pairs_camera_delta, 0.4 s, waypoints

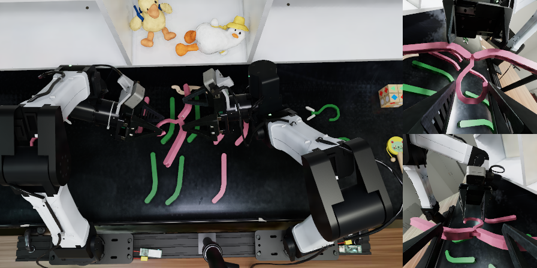R -30 -47 765, -99 11 10, -1 -74 68, 86. L -102 -23 796, 96 22 17, -2 67 -75, 46. Camera 891, 1 -24 -97

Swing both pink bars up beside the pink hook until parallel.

R: position x=-23 y=+15 z=+20 rotation rx=-6.0 ry=+2.3 rz=-0.3 grip=+1 | L: position x=+1 y=-1 z=-1 rotation rx=-0.2 ry=+0.6 rz=-0.7 grip=-46
